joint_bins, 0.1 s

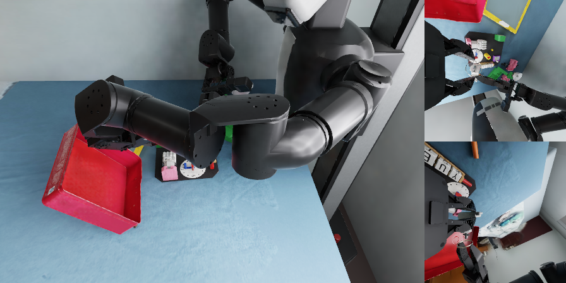R joints -117 -38 138 -134 -24 6 -13, 333 94 151, 20 86 -47, 52 31 79, 18. L joints 76 136 78 -81 57 41 -89, 424 132 211, -48 -60 -64, -83 8 54, 51. Camera 315 703 724, -1 -73 -68, -100 1 0

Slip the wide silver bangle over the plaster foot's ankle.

128 128 128 128 128 128 128 0 129 127 128 125 128 128 130 110
